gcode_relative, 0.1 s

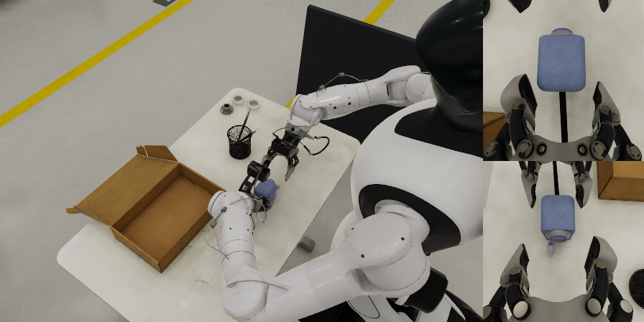R 395 -74 84, 1 80 -60, 100 -1 0, 84. L 394 15 52, -1 -75 -67, -100 1 0, 84. Camera 47 666 1126, 35 -54 -77, -84 -54 0

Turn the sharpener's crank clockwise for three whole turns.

T1 G91 G1 X-1.3 Y-12.8 Z-4.2 A3.8 B0.5 C-0.1 S80.2
T2 G91 G1 X-0.5 Y-9.9 Z-0.4 A-0.1 B0.1 C0.0 S84.1
